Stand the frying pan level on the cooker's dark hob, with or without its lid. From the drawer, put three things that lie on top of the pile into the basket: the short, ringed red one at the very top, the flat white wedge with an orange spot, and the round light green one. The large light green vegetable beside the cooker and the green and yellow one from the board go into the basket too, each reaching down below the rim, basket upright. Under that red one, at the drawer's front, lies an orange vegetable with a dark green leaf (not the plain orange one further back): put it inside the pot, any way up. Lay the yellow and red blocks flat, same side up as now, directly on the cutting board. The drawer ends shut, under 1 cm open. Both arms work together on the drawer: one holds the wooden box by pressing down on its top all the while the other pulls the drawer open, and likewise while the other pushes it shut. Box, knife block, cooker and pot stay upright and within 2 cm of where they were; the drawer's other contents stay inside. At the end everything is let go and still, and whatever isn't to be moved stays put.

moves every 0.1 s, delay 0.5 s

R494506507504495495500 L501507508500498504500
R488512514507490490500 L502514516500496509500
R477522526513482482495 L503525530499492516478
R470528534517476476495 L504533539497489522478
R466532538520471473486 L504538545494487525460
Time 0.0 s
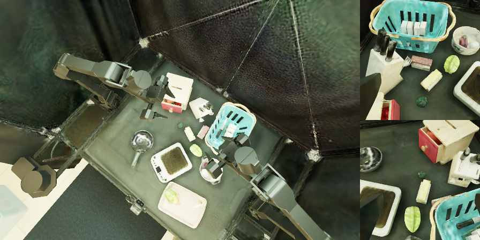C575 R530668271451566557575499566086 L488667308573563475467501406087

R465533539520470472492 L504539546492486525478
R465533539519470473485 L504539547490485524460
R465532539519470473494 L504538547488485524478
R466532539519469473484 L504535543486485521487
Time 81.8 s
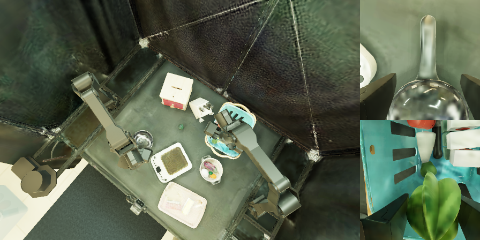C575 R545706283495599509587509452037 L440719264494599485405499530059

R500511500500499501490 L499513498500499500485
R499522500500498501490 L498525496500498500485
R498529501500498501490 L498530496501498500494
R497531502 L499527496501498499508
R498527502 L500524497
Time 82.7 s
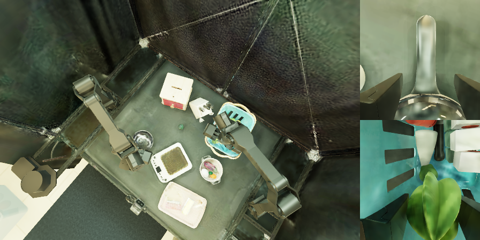C575 R545714283494599510588510453037 L440728262495599485404499529044

L500500500500500500489
R500485499 L501500500499500500489
R501471499 L500500500500500500489
R502454498 L500489502
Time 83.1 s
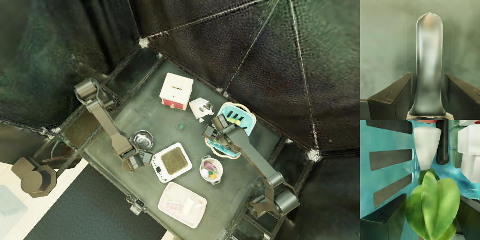C575 R544721283494599510588510454056 L440735261495599486404500528018

R503447496 L501477503
R501455498 L505470505500508499490
R501468498 L508470506501516498490
R500485499 L518476502502531497490
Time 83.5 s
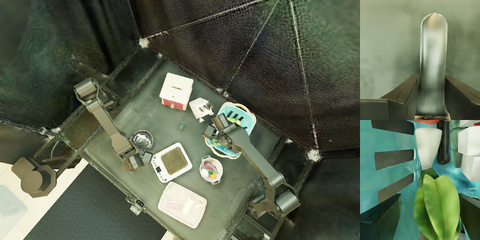C575 R544718283493599510588511454051 L440735261495599486404500528018

R500496500 L526483501504541497490
L534488501504546497490
L537489500503546498490
L538490499502546500490
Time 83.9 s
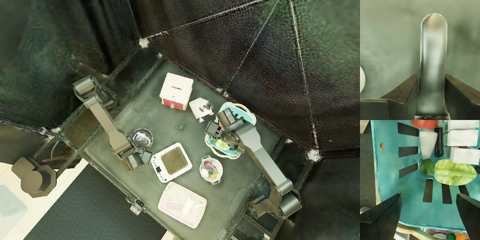C575 R545700282493599510588511454051 L441726263495599487406500534018

L536492500501546501490
L530494500500546502490
L524497500500545503490
L515502500500536503490
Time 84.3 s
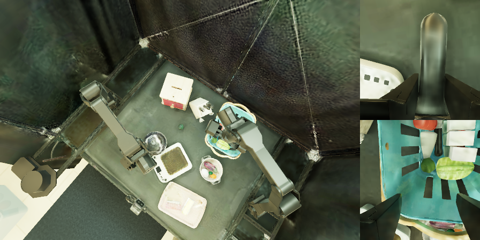C575 R545697282493599510588511454051 L453719263492600495445500583018

L509507500500527502490
L505514500500514501490
L502518500500506500490
L501518500
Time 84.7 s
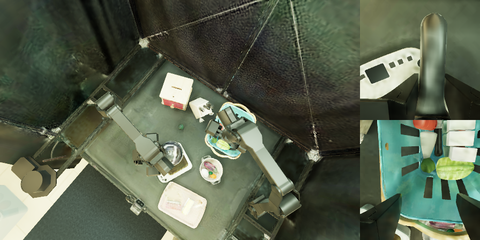C575 R545697282493599510588511454051 L466717263488599501505500600018

L501517500
L501509500
L500503501
hold
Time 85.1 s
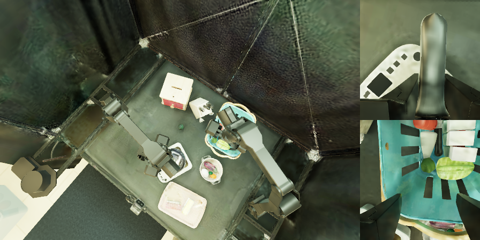C575 R545697282493599510588511454051 L468722263486599504530500595018

hold
hold
hold
L500499500500501500525
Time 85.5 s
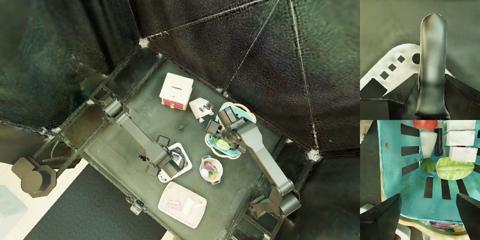C575 R545697282493599510588511454051 L468726263486599504530500595018

L501500500500500500525
L500500500500500500520
hold
L501488500
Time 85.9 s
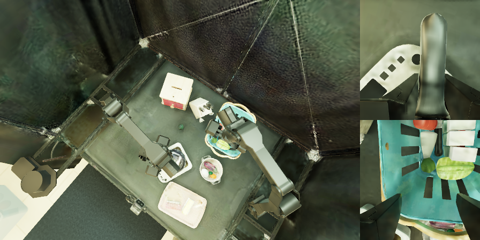C575 R545697282493599510588511454051 L468726263486599504530500595018

L502474500
L502460500496500496500
L502453499492500493500
L502461499491500491500
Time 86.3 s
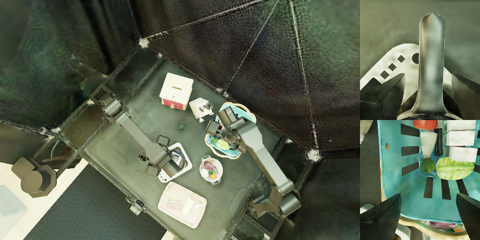C575 R545697282493599510588511454051 L468725263486599504530500595041

L502474499491500491500
L500490501496500496500
L500497499
hold
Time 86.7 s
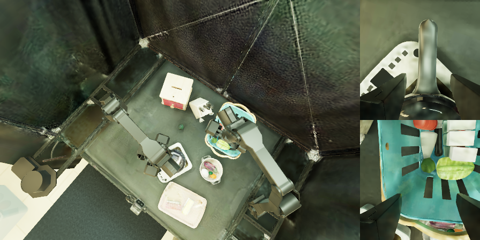C575 R545697282493599510588511454051 L469714263489599501530502595040

hold
hold
hold
hold
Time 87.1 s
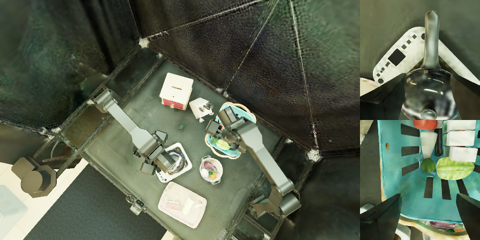C575 R545697282493599510588511454051 L470705263498600492530508595040

hold
hold
hold
hold
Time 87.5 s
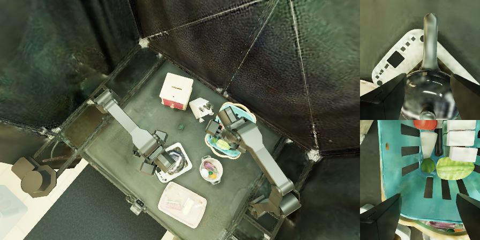C575 R545697282493599510588511454051 L470705263498600492530508595040

hold
hold
hold
hold
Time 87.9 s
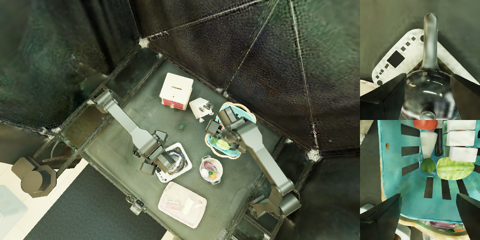C575 R545697282493599510588511454051 L470705263498600492530508595040

done
